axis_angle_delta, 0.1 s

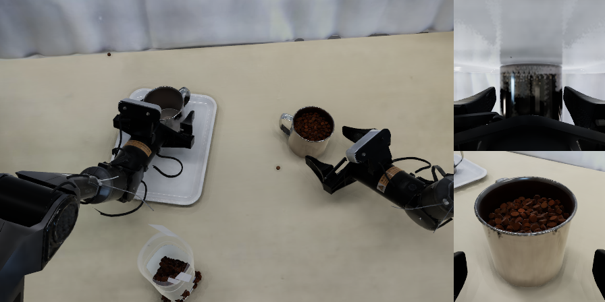R 418 -235 51, 74 54 -39, 58 -81 -1, 99. L 527 85 47, 87 -35 -34, 37 93 -1, 99. Camera 6 -3 820, 47 -3 -88, -7 -100 0

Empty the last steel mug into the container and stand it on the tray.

right position: 2.5 1.7 -1.0; rotation: 0.41 -0.89 -0.19 2.4; gripper: 10.0
left position: -1.5 1.0 1.2; rotation: 0.22 0.47 0.85 0.4; gripper: 9.9
